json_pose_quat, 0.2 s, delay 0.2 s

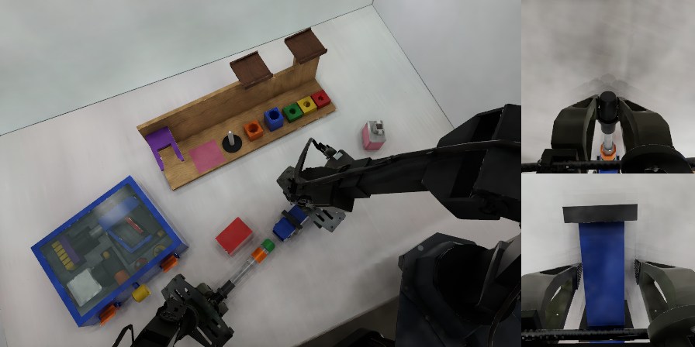R 270 -176 27, 3 -17 -99, -98 -22 0, 56. L 202 101 28, 8 -29 -95, 97 25 0, 20. Camera 153 15 763, 31 -17 -94, -51 -86 -1
{"right": {"position": [0.270, -0.176, 0.027], "rotation": [0.055, 0.777, -0.624, 0.066], "gripper": 0.056}, "left": {"position": [0.202, 0.101, 0.028], "rotation": [0.120, 0.605, 0.782, -0.092], "gripper": 0.020}}

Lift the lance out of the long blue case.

{"right": {"position": [0.272, -0.171, 0.049], "rotation": [0.052, 0.777, -0.623, 0.068]}, "left": {"position": [0.203, 0.101, 0.028], "rotation": [0.120, 0.604, 0.783, -0.091], "gripper": 0.000}}
